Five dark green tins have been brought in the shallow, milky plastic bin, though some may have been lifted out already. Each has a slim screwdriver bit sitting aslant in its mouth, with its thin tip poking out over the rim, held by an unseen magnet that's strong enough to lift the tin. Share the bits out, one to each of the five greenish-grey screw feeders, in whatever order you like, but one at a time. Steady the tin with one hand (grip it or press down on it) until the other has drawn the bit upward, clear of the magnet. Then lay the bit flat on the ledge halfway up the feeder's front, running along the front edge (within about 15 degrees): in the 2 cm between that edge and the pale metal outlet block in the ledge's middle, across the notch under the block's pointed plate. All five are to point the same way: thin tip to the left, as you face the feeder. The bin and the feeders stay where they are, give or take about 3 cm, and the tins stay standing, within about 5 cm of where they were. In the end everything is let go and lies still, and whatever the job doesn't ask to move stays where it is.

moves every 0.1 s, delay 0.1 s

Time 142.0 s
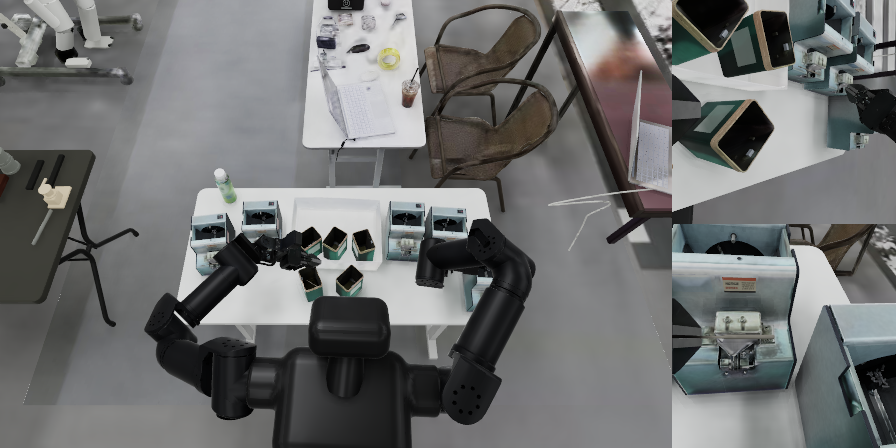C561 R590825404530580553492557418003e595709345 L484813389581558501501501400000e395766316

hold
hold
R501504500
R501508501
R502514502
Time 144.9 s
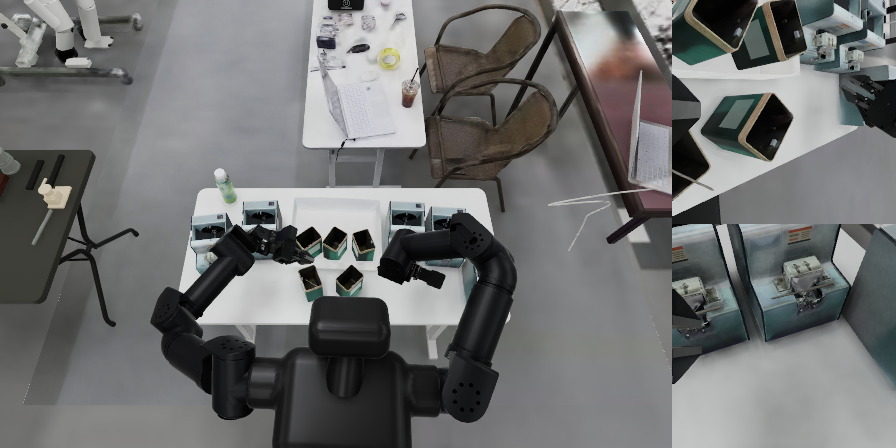C561 R560821393529587539461548422014e585711350 L478815391578561489486500401000e398765321

R436489488489517518500 L501502499
R437489488487517519500
R437489489484517519500
R437489488482516520500
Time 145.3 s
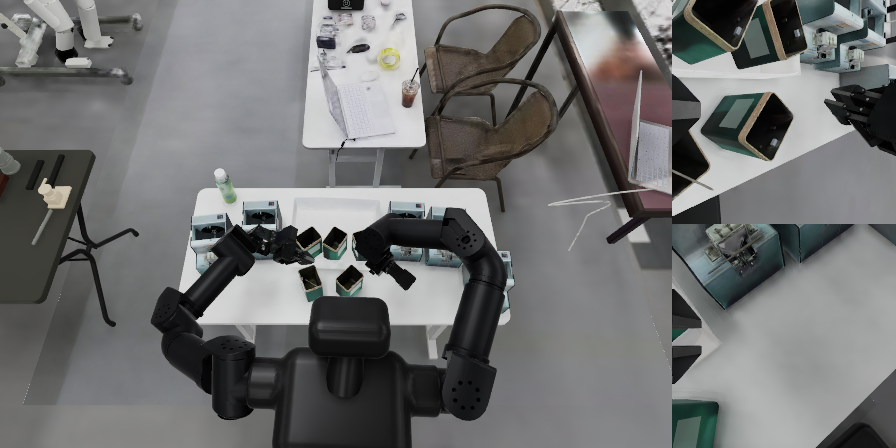C561 R535817387513598516432520430014e579713352 L478815391578561489486500401000e398765321

R439489488481515521500e487521504
R441490487480514521500e488527504
R440494485478514522500
R440495485478512522500
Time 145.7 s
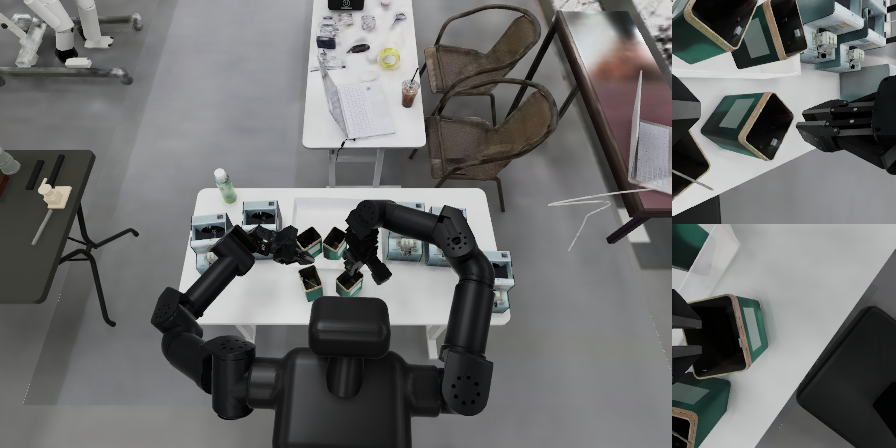C561 R509812381482598488418478446014e573719354 L478815391578561489486500401000e398765321

R450500487484509516500
R458505488490505510500
R471508490495502505500e485522499
R483509493e491519498
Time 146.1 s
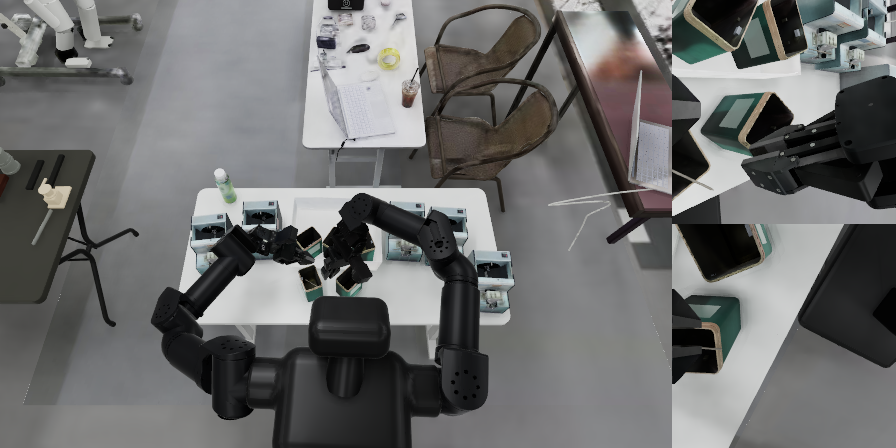C561 R490812376460588473421452462014e565727354 L478815391578561489486500401000e398765321

R493506497
R497502499
hold
hold
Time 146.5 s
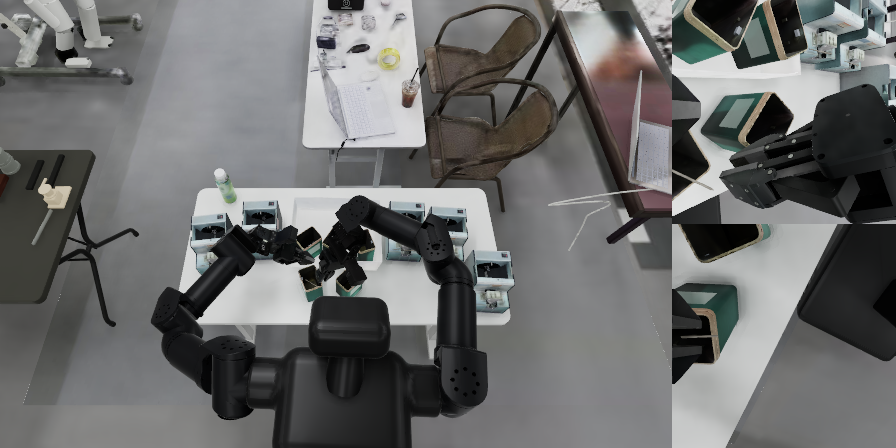C561 R487814375459587472421451463014e563732354 L478815391578561489486500401000e398765321

hold
R499503500 L499503500
R498506500 L499507501
R495511498 L500514501
R493516496 L500518500
R492518494 L500516499
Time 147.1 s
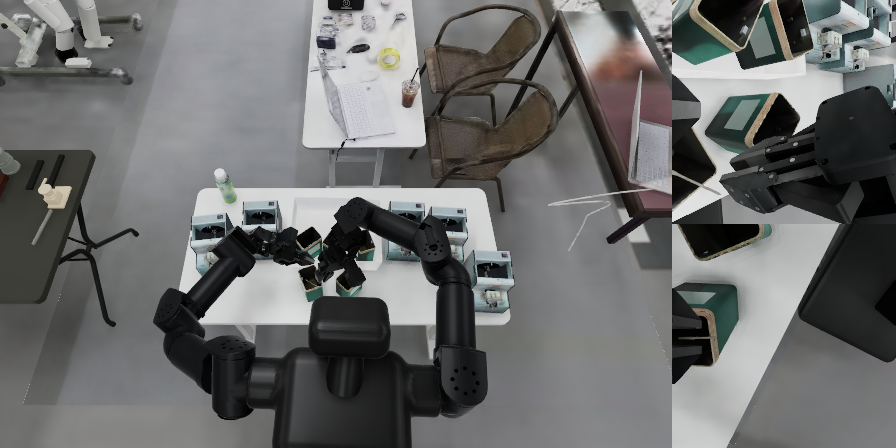C561 R486816375459587472421451462014e562733354 L478819391578561489486500401000e399766321

R492519494e492518496 L500511500
R494514496e494517496 L501505500
R495509495 L500503500
R497504498 L499503500
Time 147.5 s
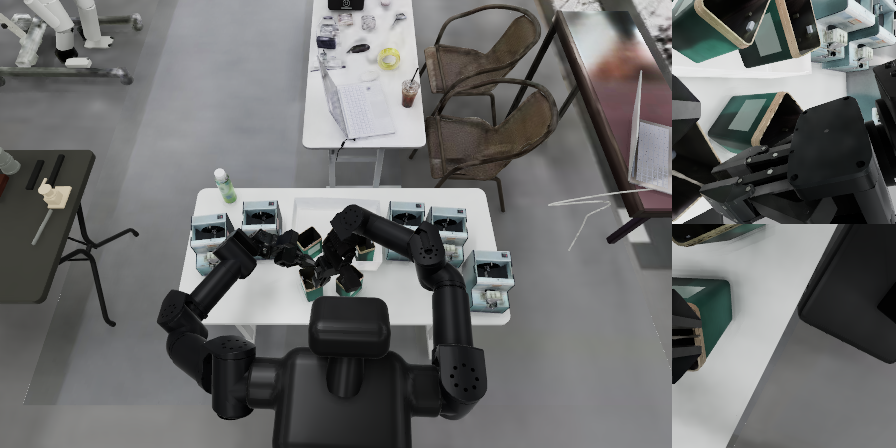C561 R483823373460587472421451462014e559738353 L479822391579561489485501401000e401768321

L499503500
R499500501499500500486 L498503499
R500500500499500500486 L498503499
R500501500500500500493 L498503499
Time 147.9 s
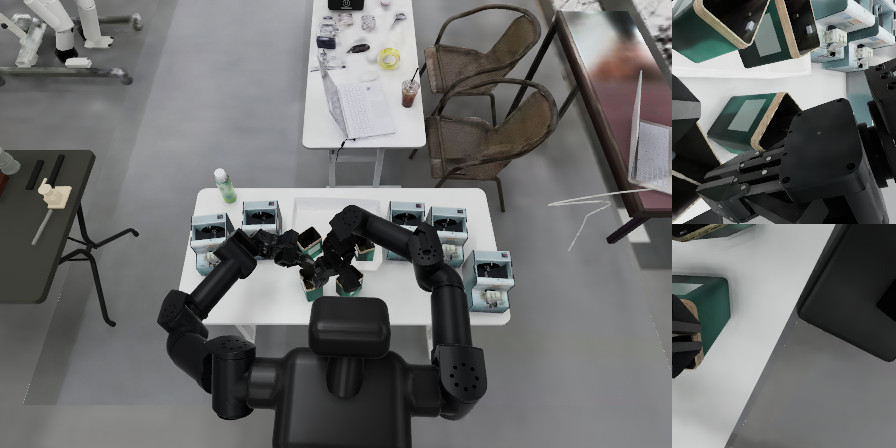C561 R483823373459587472421451463005e558739353 L479822391579561489485501401000e401768321

L498503499
R499494499 L498503499
R499488499 L498503499
R503473499 L498503499
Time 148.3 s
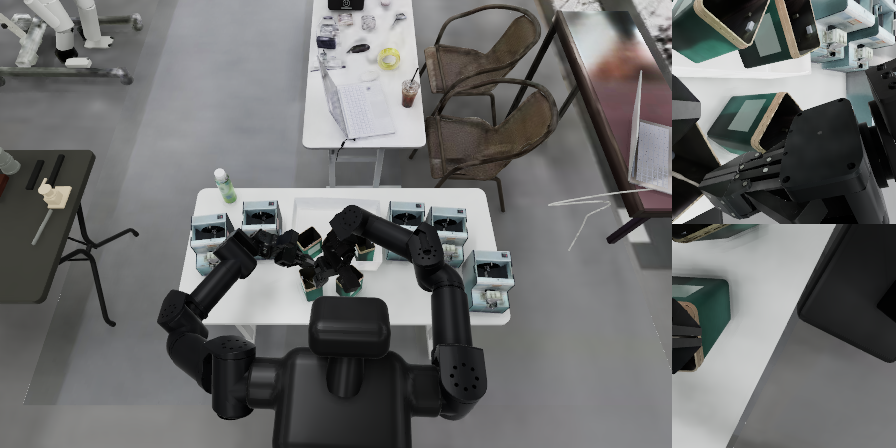C561 R483822373459587472421451463002e560739353 L479822391579561489485501401000e401768321

R509464500 L498503499
R532471502504506501498e558493497 L498498499500499501514
R552483501506511501498e583500487 L498493499500499501512
R563494496506519501498 L489482501500500500533
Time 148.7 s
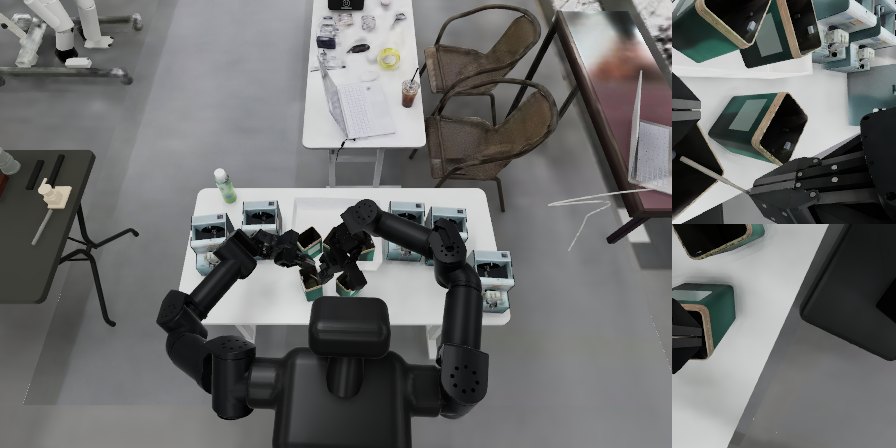C561 R491812373458588477419452466002e575735351 L478822391578562489486500401006e400767321

R561499494508525500498 L480473504501500499526
R564503491509529498498 L471472507501499500521
R565505491509531496498 L468474506501500500509
R564505490508531495498 L476481505
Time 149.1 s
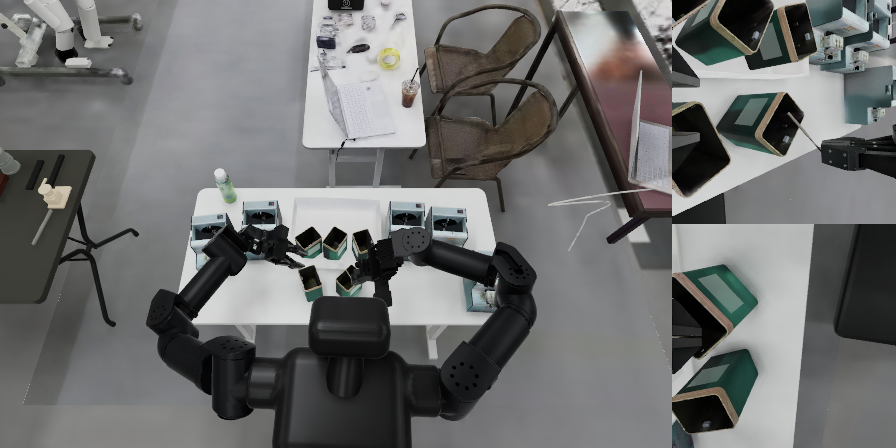C561 R517812372457590505410457493002e609736334 L470814391578561489486500401037e395763320

R563506491508532494498e546506440 L484487505
R562507491507533493499e535506445 L494492503
R560508489505533493498 L497494503
R559508490504533493498 L500496502
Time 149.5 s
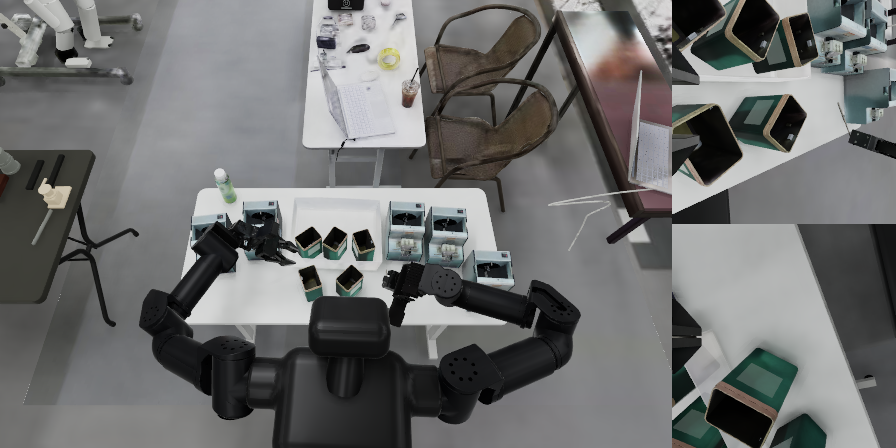C561 R543813370476591534412465532002e626738312 L465811392578562489486500401039e393761319

R559508489504533492498 L500496502
R559509489503533491498 L500496502
R558510489503533492499 L500496502
R558509490504533492498 L500497501
